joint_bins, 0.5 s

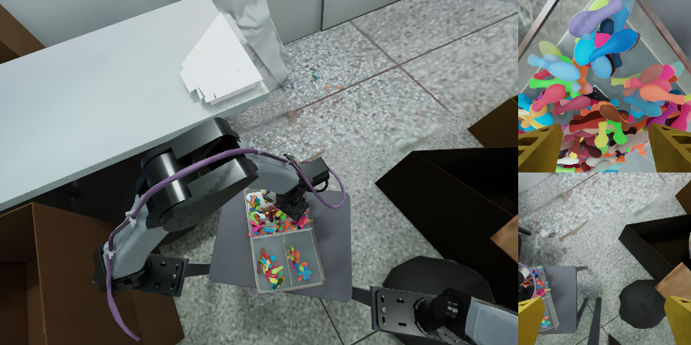R joints -12 77 98 -83 -5 -11, 278 -355 316, 49 -2 -87, 0 -100 2, 93. L joints -55 139 79 -30 0 -26, 228 -9 -124, 0 0 -100, -48 -88 0, 66. Camera 51 0 561, 37 11 -92, 13 -99 -7

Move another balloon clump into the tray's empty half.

128 128 128 128 128 128 255 128 134 127 135 128 128 183
